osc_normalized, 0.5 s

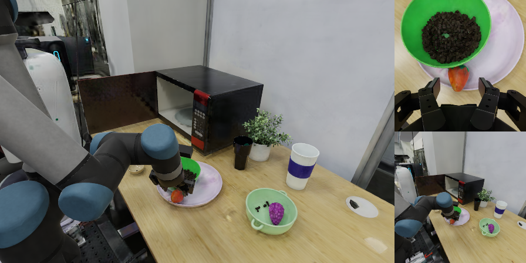R 368 -36 78, 32 27 -91, 55 -83 -6, 58. Camera 60 -475 589, 59 65 -49, 74 -67 1

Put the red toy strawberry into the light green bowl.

[0.060, 0.047, -0.168, -0.009, 0.007, -0.003, -0.37]
